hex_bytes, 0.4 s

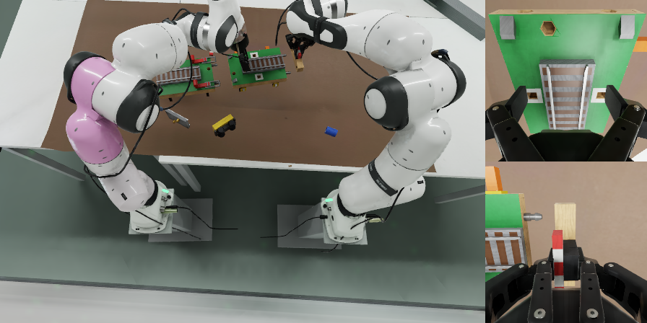R 242 918 766, 1 100 -1, 99 -1 16, 27. L 25 928 719, 25 97 5, -17 -1 99, 87. Camera 1042, 1 95 30, 100 -1 0

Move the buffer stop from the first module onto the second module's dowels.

8037F6894800800800FD780080080080080080000D
